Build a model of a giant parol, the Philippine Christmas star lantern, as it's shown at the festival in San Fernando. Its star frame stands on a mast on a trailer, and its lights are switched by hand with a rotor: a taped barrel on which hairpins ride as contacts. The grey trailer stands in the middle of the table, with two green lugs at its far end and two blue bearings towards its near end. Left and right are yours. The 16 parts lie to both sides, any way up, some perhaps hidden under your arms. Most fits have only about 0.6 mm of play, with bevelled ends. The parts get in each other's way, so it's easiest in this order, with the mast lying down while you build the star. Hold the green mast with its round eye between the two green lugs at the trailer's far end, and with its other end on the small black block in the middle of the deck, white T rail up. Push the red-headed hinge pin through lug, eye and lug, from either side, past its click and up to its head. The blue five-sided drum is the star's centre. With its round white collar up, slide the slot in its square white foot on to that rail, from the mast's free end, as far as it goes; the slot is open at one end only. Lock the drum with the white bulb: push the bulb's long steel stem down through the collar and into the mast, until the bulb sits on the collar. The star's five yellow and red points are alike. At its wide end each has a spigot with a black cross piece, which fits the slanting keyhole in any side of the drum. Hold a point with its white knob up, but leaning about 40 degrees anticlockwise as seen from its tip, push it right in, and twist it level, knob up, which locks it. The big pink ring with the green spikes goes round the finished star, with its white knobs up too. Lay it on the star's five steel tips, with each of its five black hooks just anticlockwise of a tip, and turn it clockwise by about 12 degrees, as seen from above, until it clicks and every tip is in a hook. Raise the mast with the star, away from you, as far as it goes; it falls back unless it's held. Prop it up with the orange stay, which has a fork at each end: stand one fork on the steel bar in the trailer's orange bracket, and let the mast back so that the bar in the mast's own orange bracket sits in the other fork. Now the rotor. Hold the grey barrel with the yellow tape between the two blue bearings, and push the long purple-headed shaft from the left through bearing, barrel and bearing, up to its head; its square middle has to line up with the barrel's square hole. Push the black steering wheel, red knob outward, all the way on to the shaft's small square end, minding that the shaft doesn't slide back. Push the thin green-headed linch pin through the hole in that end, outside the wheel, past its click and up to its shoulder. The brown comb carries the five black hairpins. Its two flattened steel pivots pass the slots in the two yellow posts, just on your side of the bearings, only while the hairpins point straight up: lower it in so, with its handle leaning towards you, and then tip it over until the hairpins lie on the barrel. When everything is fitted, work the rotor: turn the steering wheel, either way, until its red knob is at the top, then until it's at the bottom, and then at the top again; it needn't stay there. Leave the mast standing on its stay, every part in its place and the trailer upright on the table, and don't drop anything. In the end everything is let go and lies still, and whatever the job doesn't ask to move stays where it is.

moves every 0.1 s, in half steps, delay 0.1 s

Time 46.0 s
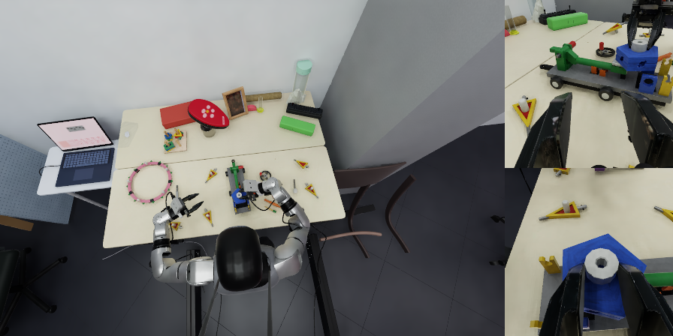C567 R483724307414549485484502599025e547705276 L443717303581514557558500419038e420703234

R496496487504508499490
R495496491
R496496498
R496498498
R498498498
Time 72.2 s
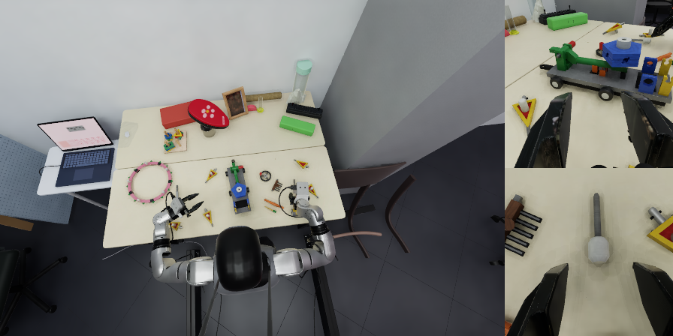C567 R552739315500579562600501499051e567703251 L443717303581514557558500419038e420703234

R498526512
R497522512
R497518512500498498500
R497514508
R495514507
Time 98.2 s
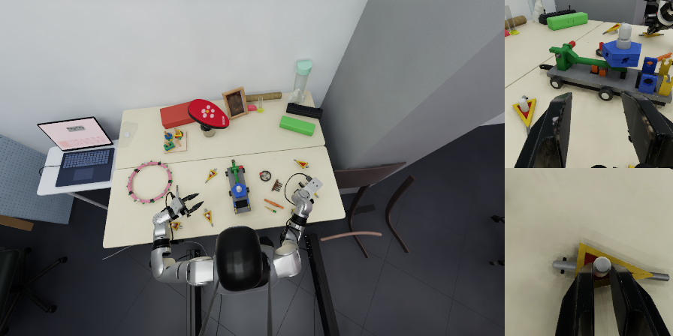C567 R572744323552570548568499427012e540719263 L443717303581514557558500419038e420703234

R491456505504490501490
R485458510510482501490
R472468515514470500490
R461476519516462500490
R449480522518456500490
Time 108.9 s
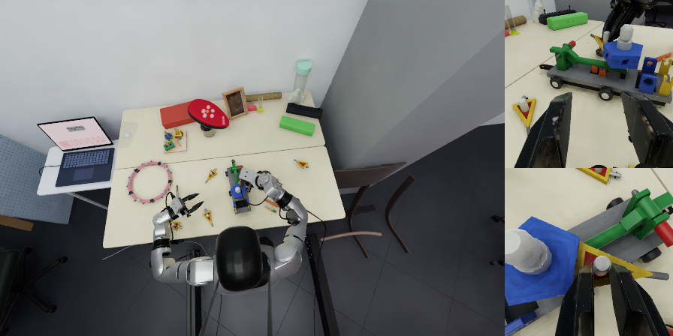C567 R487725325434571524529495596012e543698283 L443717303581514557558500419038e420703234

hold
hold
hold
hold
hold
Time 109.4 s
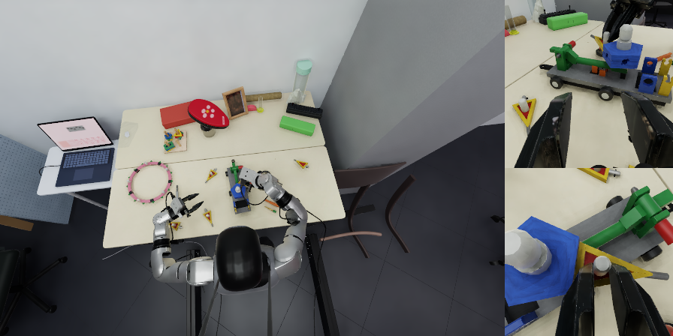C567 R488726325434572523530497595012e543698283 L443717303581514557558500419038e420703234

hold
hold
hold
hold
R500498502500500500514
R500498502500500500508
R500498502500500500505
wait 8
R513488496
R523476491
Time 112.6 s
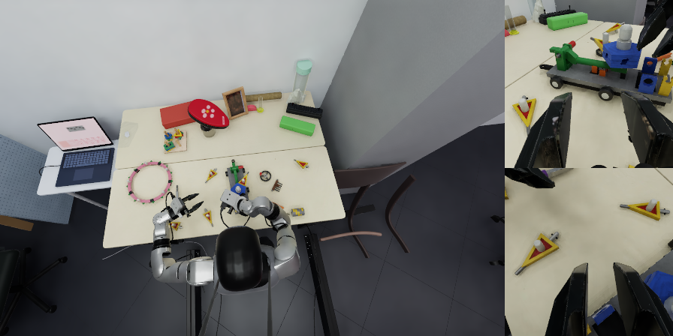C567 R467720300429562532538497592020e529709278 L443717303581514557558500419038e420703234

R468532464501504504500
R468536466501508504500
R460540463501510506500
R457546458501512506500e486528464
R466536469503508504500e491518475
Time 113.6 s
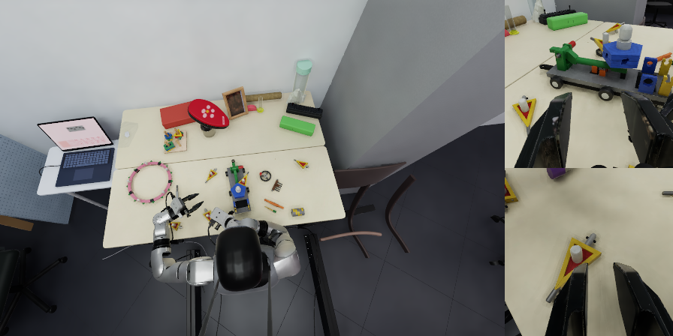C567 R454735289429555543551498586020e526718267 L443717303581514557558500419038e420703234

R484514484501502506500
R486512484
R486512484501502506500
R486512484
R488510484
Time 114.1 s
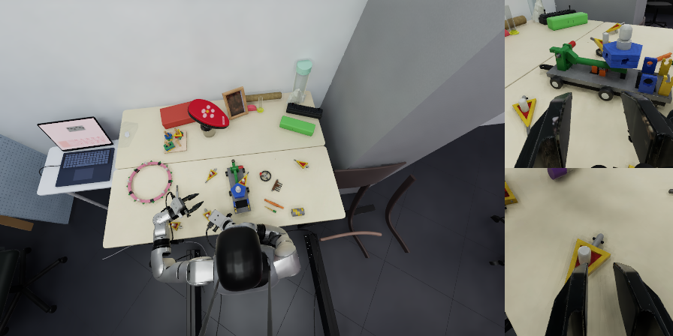C567 R451738288428552547553498585020e525719264 L443717303581514557558500419038e420703234

R492504487
R494502487
R496500487
R496500487
R496500487
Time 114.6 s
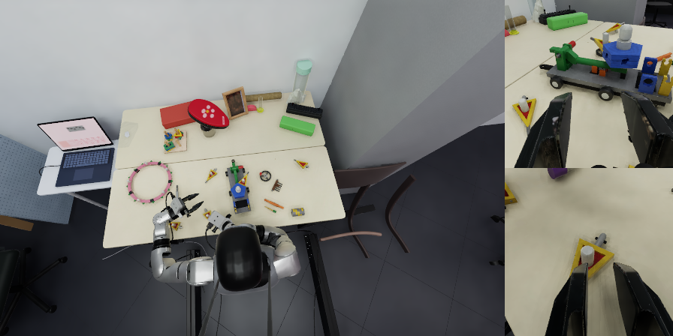C567 R451739287428551547554498584020e525720264 L443717303581514557558500419038e420703234

R497498492
R497498494
R499498496
hold
hold
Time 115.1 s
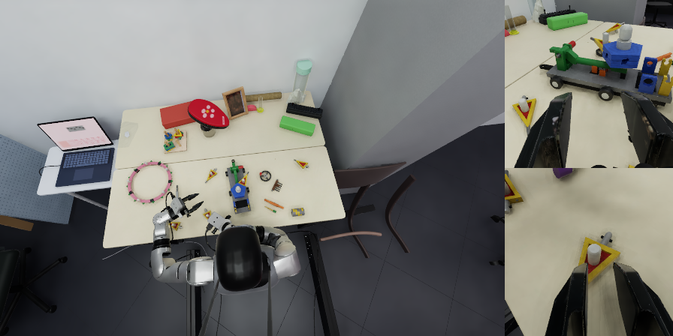C567 R450739286428551546553498585020e525720263 L443717303581514557558500419038e420703234

hold
hold
R489510505
R481518508500498502500
R478522511
R483518510
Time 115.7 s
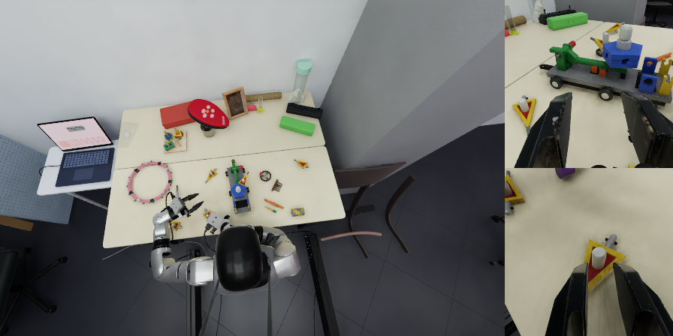C567 R448741286427551546552499585020e524720263 L443717303581514557558500419038e420703234

R487512506
R491510509
R489508509
R493506507e495496507 Le500502502
R493506507
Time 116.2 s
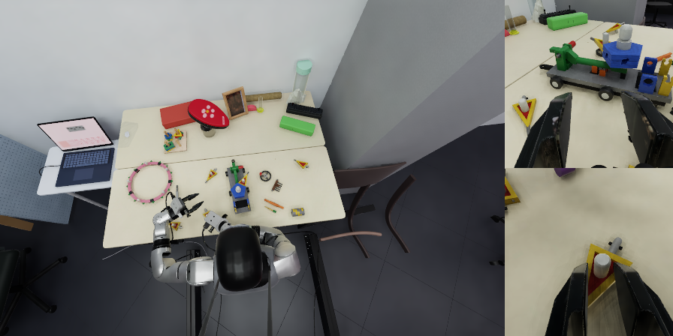C567 R445743288427550546552499585020e522719263 L443717303581514557558500419038e420703234

R495504505e498494512 Le500502502
R493508507
R495504505e497494512 Le500502502
R497508508
R498504504
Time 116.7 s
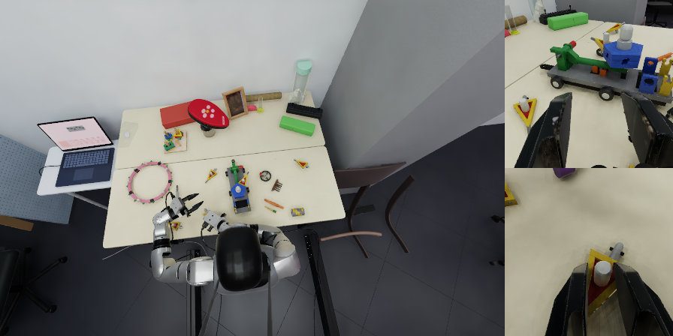C567 R444744289426550545552499586020e520718265 L443717303580514558558500419038e420703234

R499506504
hold
hold
R500500502498500502481
R500500502498500502481
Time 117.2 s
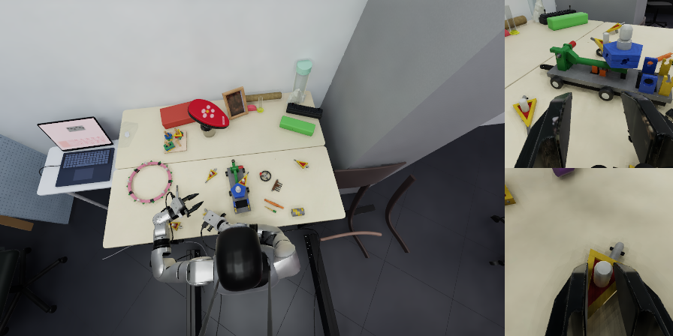C567 R444745289427550546552499585016e520718265 L443717303581514557558500419038e420703234

R500498502498500500490
R501500504500502500490
R501500504500502500490
hold
hold
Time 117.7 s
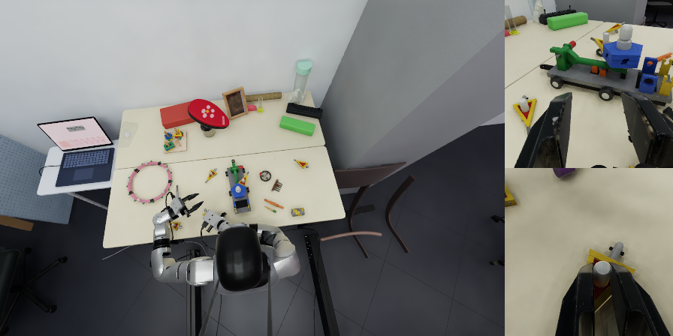C567 R443745289426550545552500585011e520718266 L443717303581514557558500419038e420703234

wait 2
R500484500
R500468498
R508452499506492501490
R516444502510484501490
R531446508518474502490
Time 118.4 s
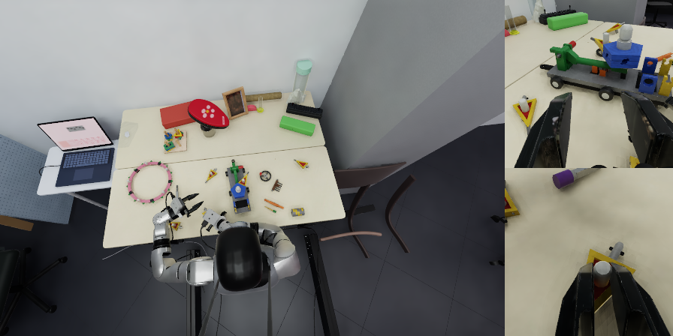C567 R445739290426549545551498586012e522717268 L443717303581514557558500419038e420703234

R543450511522468503490
R555452513526466503490
R557448511526464503490
R535460506518476504490
R535458506518476502490
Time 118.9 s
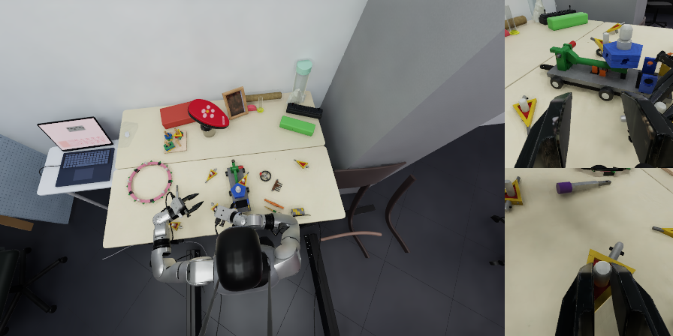C567 R456731294417543536532483593012e537710276 L443717303581514557558500419038e420703234

R545456514522474501490
R544460520522480499490
R542458515520478499490
R550456520523476497490
R546462522523482497490
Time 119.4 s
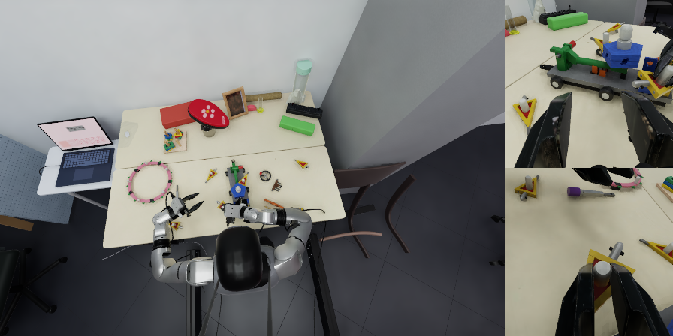C567 R466724296412541525514472595012e548702278 L443717303581514557558500419038e420703234

R542460517523480497490
R552458523525476493490
R545464526523484493490
R545464524523482491490
R557464527526478487490
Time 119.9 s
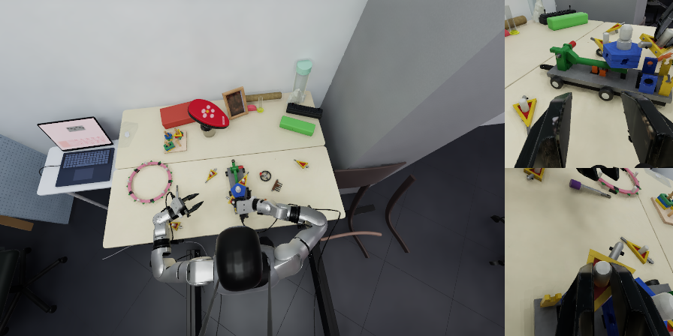C567 R477717299411543517497458591012e559691275 L443717303581514557558500419038e420703234

R549472528522486489490
R547478526522484489490
R559482528524482483490
R574502540527480475490
R566516537525482475490
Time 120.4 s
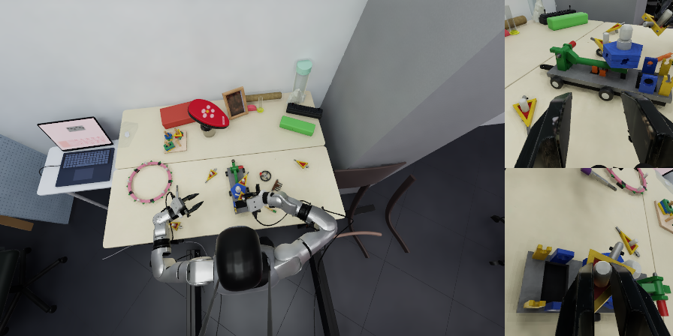C567 R489714303415551511478447582012e564684272 L443717303581514557558500419038e420703234

R548518532519488480490
R539528525512496483490
R528532522508498487490
R522532519508500487490
R520526519505500489490
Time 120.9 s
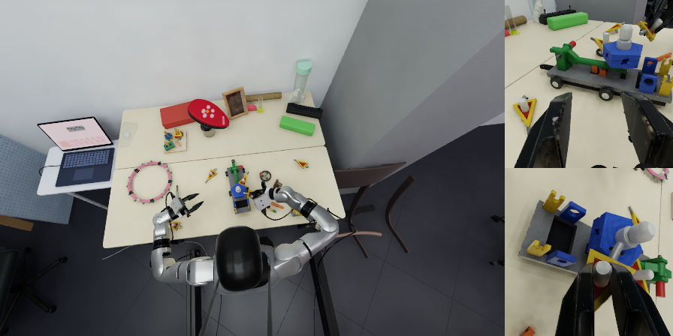C567 R496720307421560508464443573012e565684271 L443717303581514557558500419038e420703234

R520520519505502491490
R516516518505502493490
R514512516505502495490
R514512514505502495490
R516512514503502494490
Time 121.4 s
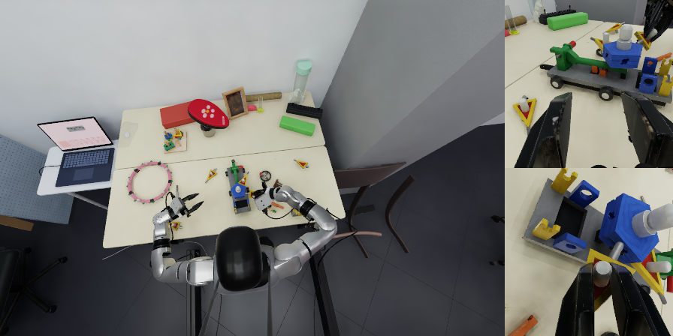C567 R498725308424564508459443571012e564685272 L443717303581514557558500419038e420703234

R514510514503502494490
R512506514
R508500513
R508496513
R509496511
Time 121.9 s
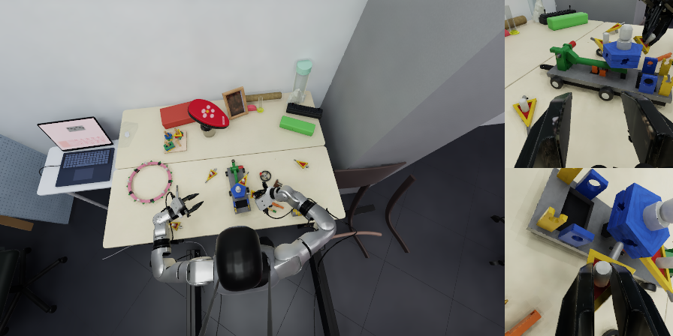C567 R499728308425566507457444571012e564686272 L443717303581514557558500419038e420703234

R509496511
R507494511
R507496511
R505494509
R503496506
R499496504
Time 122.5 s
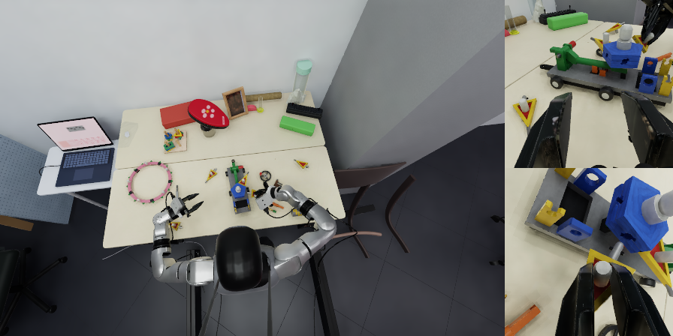C567 R500727309426567509458444571012e564686272 L443717303581514557558500419038e420703234

hold
hold
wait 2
R496500499
R492500499498498502490
R488500498
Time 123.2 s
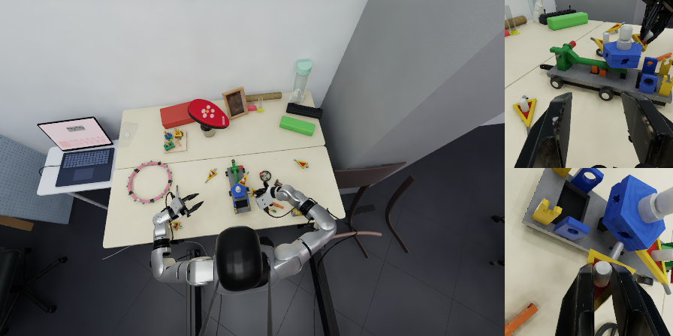C567 R500727310426567509458443571012e564686272 L443717303581514557558500419038e420703234

R484500500
R484502500
R484504500
R486506498
R484504498
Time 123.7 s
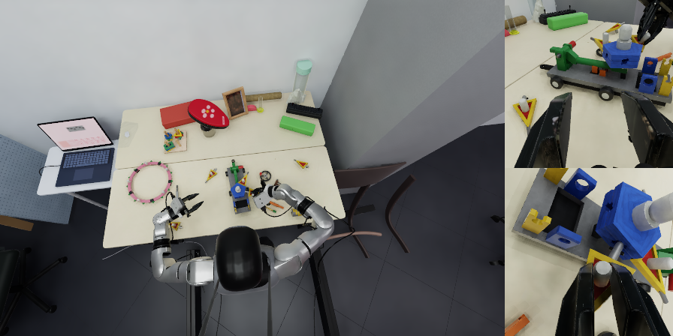C567 R497727310425566508458444571012e562687274 L443717303581514557558500419038e420703234

R486504498
R486502498
R484502500
R488502498
R490502499
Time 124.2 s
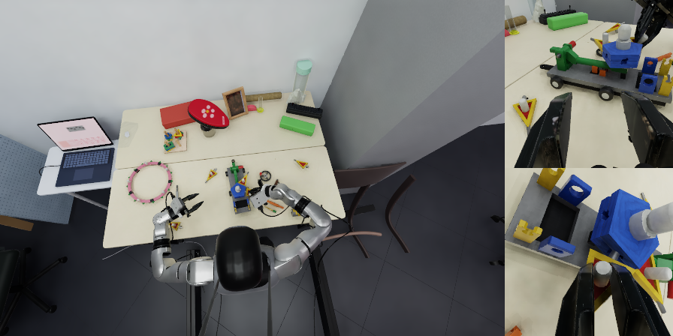C567 R494727311425566508458444572012e561688275 L443717303581514557558500419038e420703234

R490502499
R488502498
R488502498
R492502499
R494502499
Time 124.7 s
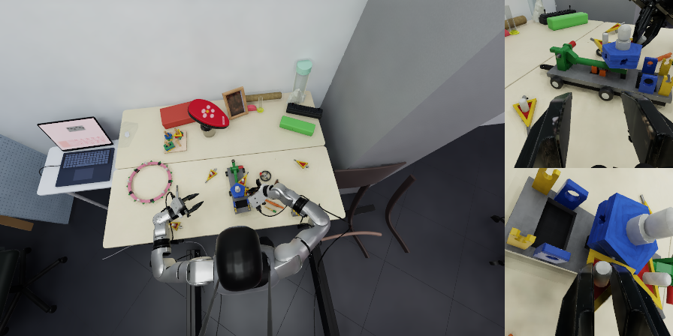C567 R492727311425566508458444572012e560688276 L443717303581514557558500419038e420703234

hold
hold
hold
hold
hold
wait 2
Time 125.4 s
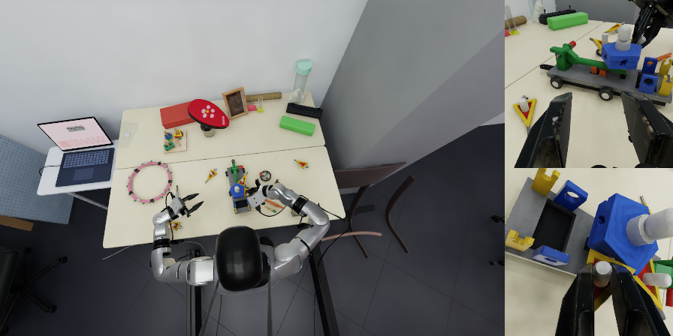C567 R492727311425566508458444571012e559688277 L443717303581514557558500419038e420703234

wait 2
R500498500484500502490
R502496500467500504490
R502496500455502504490
R502496502453502506490
R502496502453502506490
R502496502453502506490
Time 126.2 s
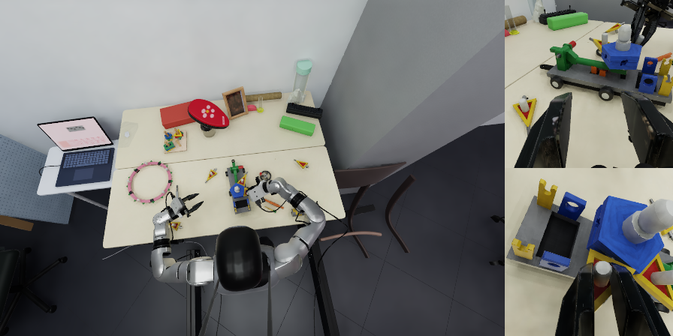C567 R492727311424565492458462583012e555689279 L443717303581514557558500419038e420703234

R502498502453502506490
R502498502453502506490
R502498502453500506490
R502498502453500504490
R502498502467502504490
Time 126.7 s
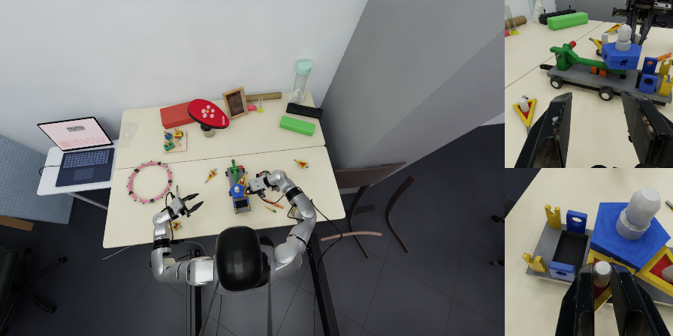C567 R492726311422555471459491591012e549691283 L443717303581514557558500419038e420703234

R502498500484502502490
hold
hold
hold
R500500500498502500514
R500500500500500500508
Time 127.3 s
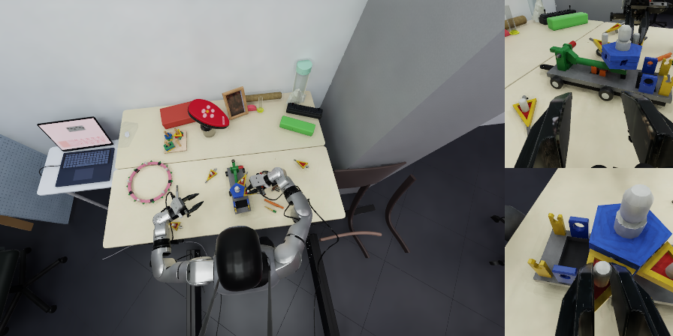C567 R492726311421551466460499592012e545692284 L443717303581514557558500419038e420703234

R500500500500500500505
hold
hold
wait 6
R500482500
R500466500
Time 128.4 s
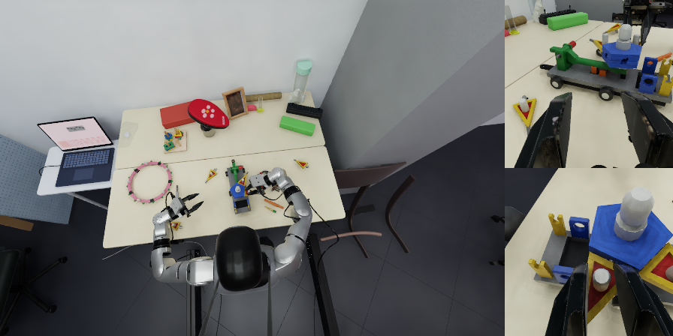C567 R492726311421551466460500592020e546692284 L443717303581514557558500419038e420703234

R508456503504504497500
R515454508507510493500
R532468516516518486500
R543484524520522482500
R555498527523526479500
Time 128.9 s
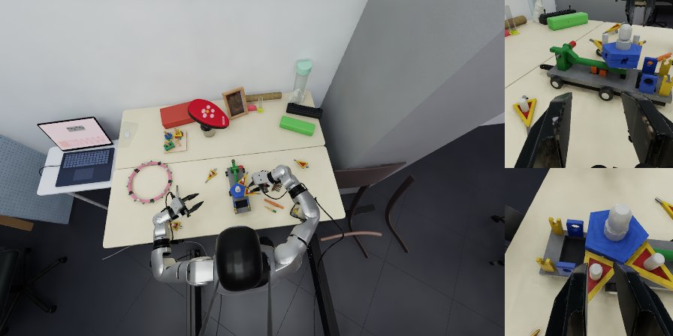C567 R497718314423558476467496594020e552686283 L443717303581514557558500419038e420703234

R561504530523526477500
R567510531523528477500
R571514531523528477500
R575518532523528477505
R577516532523528475505
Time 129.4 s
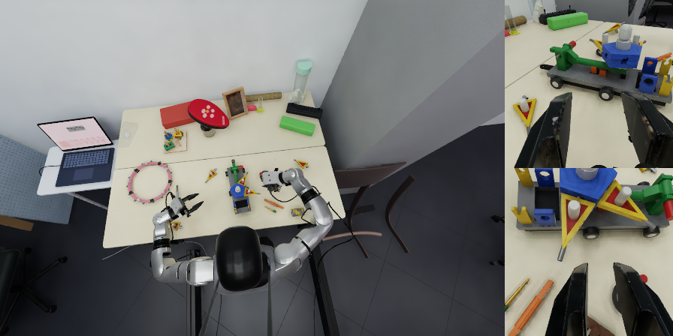C567 R511719321431573503486483598020e560680277 L443717303581514557558500419038e420703234

R578518534525528475506
R578518534525526475500
R554514523516518484500
R556512523516518484500
R567514529521522480500
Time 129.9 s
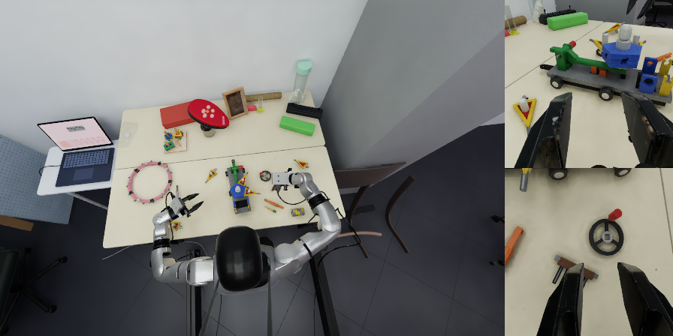C567 R526722327446580527500468595026e565677271 L443717303581514557558500419038e420703234

R558512523516518482500
R558512523518516482500
R569516529521520480500
R562514522518516484500
R563512526520518482500
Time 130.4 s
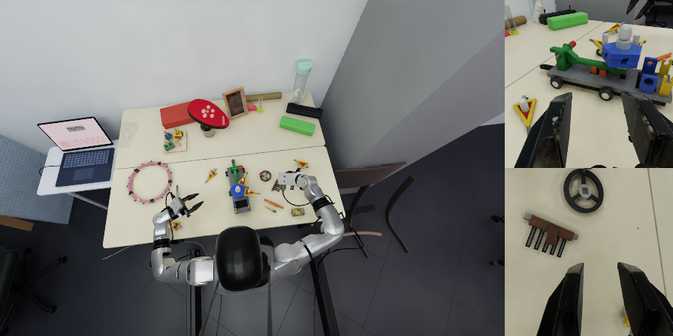C567 R538725332460581543507456589026e567677269 L443717303581514557558500419038e420703234

R575512530523520479500
R563510524518518482500
R569512525521520480500
R575514526523520479500
R566512520518518482500
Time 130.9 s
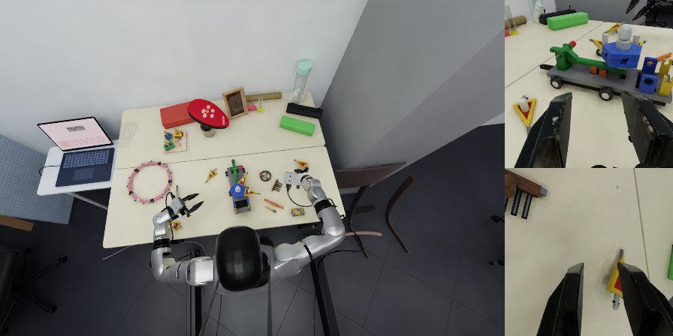C567 R550728337475577559512442581026e568678267 L443717303581514557558500419038e420703234

R558512519518516484500
R552512519518514484500
R554514519518514484500
R543508513514510486500
R537508511512510487500
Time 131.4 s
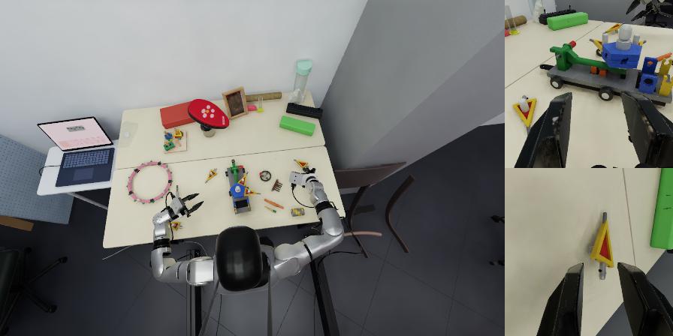C567 R560730341489570571514431571026e568680267 L443717303581514557558500419038e420703234

R533508510512510487500
R531510510509510489500
R529508508509508489500
R530508506507508491500
R528508505507506491500
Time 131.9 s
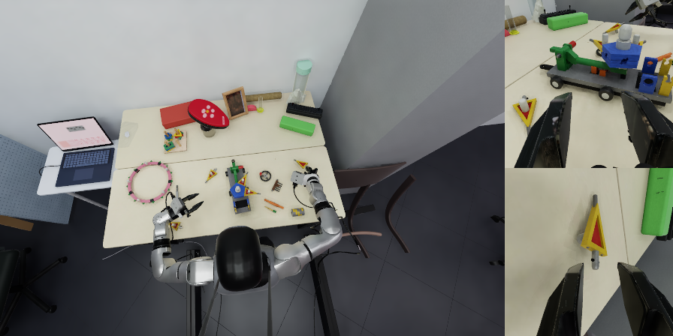C567 R564732344497565576514425564026e567683268 L443717303581514557558500419038e420703234

R528506505507506489500
R524506503505506491500
R516504500503504492500
R514504498
R512502498
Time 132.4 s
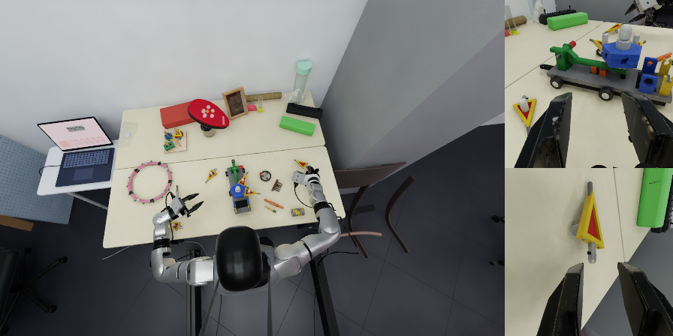C567 R567733345501561579513422561026e567684268 L443717303581514557558500419038e420703234

R510502497
R510502497
R508500499
R506500501
R504498501
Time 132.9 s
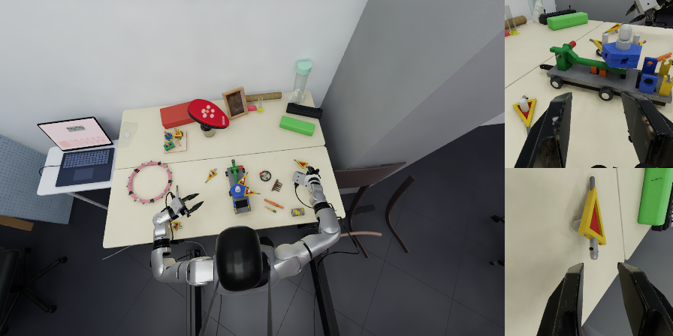C567 R568733345502562579512422561026e567685268 L443717303581514557558500419038e420703234

hold
hold
hold
R501512510502500498500
R504522517
R508522519504500497500
